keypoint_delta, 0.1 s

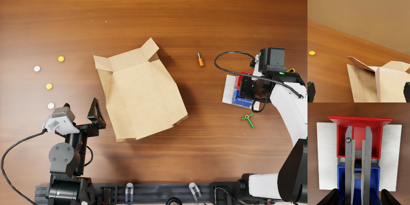R 325 818 296, 8 96 26, 97 -2 -23, 45. L -206 713 216, 0 15 99, 94 -34 5, 92. Camera 896, 0 95 30, 100 0 0

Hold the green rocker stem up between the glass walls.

R500430499497487534506490532 L538439524512518490533523501
